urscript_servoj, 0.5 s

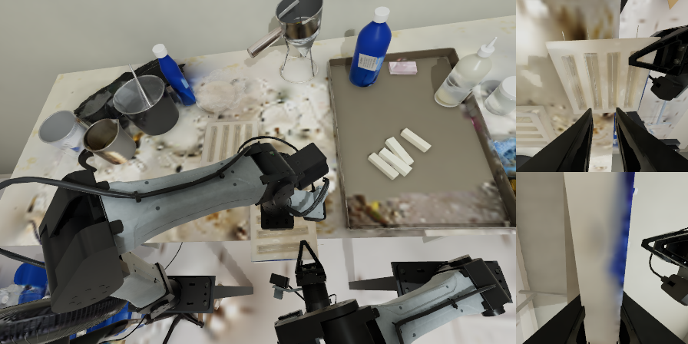R joints 108 158 75 -89 81 75, 94 -20 29, 99 11 -2, 1 12 99, 24. L joints -58 104 72 -59 0 32, 157 34 118, 0 1 -100, -100 5 0, 32. Camera -2 4 695, 43 12 -90, -4 -99 -15
servoj([1.8784, 2.7623, 1.3158, -1.5556, 1.4202, 1.3139]) # right
rq_move(192) # right
servoj([-1.0121, 1.8092, 1.2563, -1.0334, -0.0046, 0.5628]) # left
rq_move(173) # left

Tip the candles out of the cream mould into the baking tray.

servoj([1.8846, 2.7876, 1.3162, -1.4852, 1.3786, 1.3863]) # right
rq_move(255) # right
servoj([-1.0312, 1.8559, 1.2130, -0.9383, -0.0060, 0.5371]) # left
